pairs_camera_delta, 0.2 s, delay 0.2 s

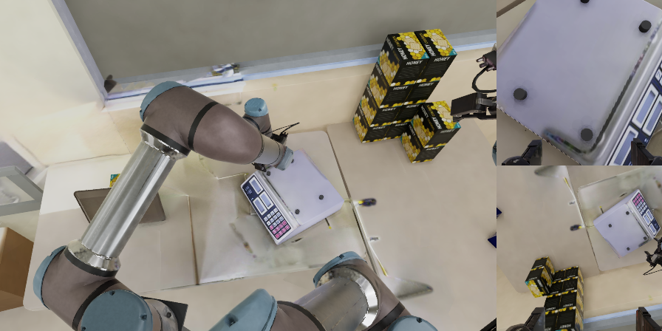R 416 -85 602, 9 3 100, -99 -12 9, 88. L 81 -12 1359, 18 59 79, -47 76 -45, 88. Camera 1322, 0 -52 -85

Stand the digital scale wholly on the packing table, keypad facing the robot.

L: position x=+1 y=+5 z=+5 rotation rx=-0.6 ry=-0.2 rz=-0.3
